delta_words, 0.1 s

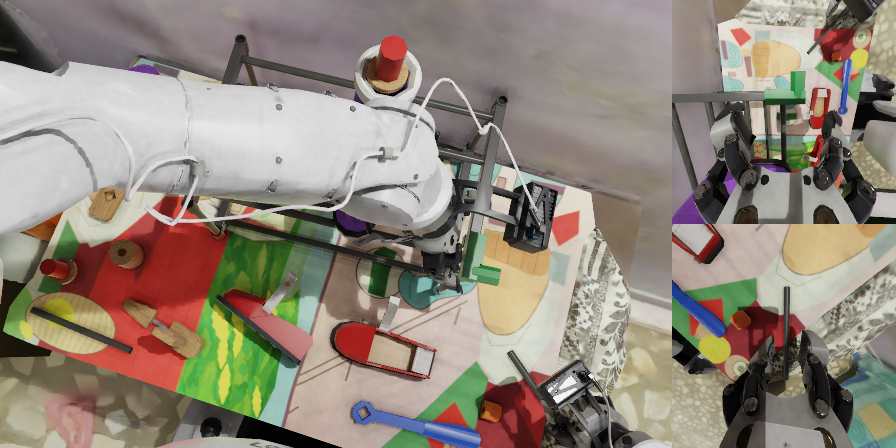R 340 891 -75, -27 87 42, 84 0 54, 34. L 161 687 126, 48 86 -16, -25 -4 -97, 95. Camera 960, 0 98 22, 100 0 0

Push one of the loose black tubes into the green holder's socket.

R right 2 down 5 near 4 tipaway 0 close 1 L right 0 tipaway 0 open 1
